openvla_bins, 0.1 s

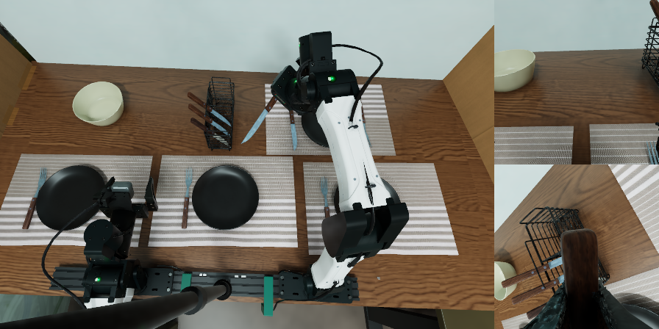R 81 -184 698, -34 -20 92, 72 57 39, 15. L -307 48 723, -2 -84 54, 100 2 8, 92. Camera 861, 1 -38 -92

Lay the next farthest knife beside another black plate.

128 128 128 128 128 128 0 128 128 128 128 128 128 253
